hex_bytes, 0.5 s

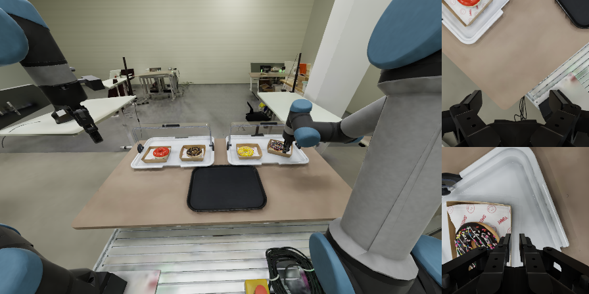R 356 474 626, 12 96 26, -38 29 -88, 13. L -402 227 380, 1 100 2, 76 1 -65, 85. Camera 551, 0 59 81, 100 1 0

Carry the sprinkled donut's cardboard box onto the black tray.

80C7CE8CB800800800DA1800800800800800800005
